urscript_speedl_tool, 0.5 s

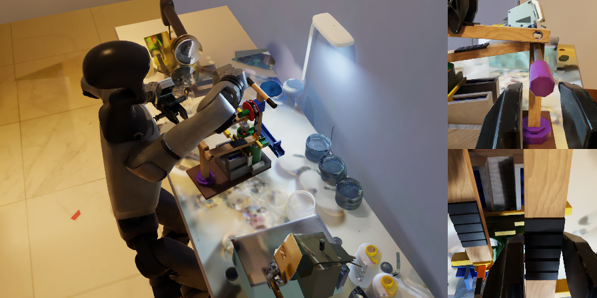R 6 848 855, 2 99 13, -51 -10 85, 22. L -117 880 895, 53 -10 -84, -85 0 -53, 22. Camera 1028, 0 75 67, 100 0 0

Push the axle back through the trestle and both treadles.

speedl(in_tool([0.000, 0.000, 0.000, 0.00, 0.00, 0.00]), a=5) # right
rq_move(255) # right
speedl(in_tool([-0.001, 0.000, 0.021, 0.00, 0.00, 0.00]), a=5) # left
rq_move(187) # left
